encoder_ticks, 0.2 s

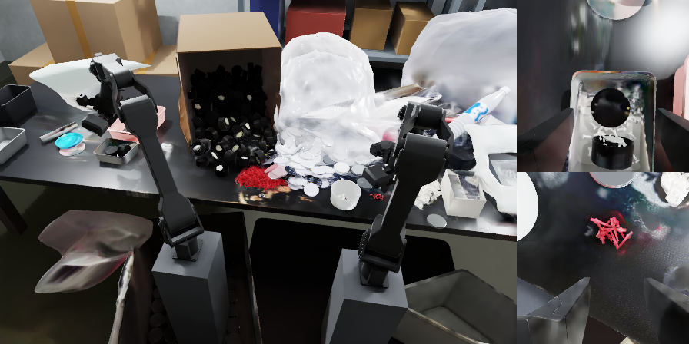R joints -14 85 57 -58 -2 -47, 247 -286 66, 6 2 -100, 54 -84 1, 35. L joints 42 126 114 -61 -18 -44, 337 599 114, 2 43 -90, 100 -3 1, 53. Camera -485 -30 714, 75 12 -65, 16 -99 0
1887,3015,2692,1383,2021,1514,35,2524,3477,3350,1358,1848,1549,53

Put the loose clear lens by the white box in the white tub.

1732,3030,2692,1404,2011,1519,35,2524,3477,3350,1358,1848,1549,55
